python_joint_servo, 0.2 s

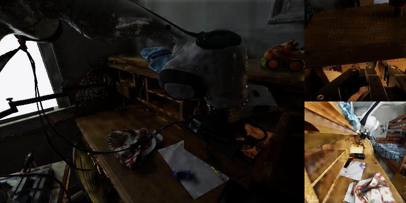R joints 33 35 -51 -107 64 138 -66, 700 -122 203, 40 13 -91, -23 97 5, 10. Camera 369 -393 521, 28 88 -39, 94 -33 -7
arm.servo_j([0.581, 0.608, -0.895, -1.865, 1.117, 2.414, -1.151])
arm.gripper.move(0.010)

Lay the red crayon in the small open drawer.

arm.servo_j([0.551, 0.626, -0.858, -1.847, 1.178, 2.438, -1.205])
arm.gripper.move(0.000)
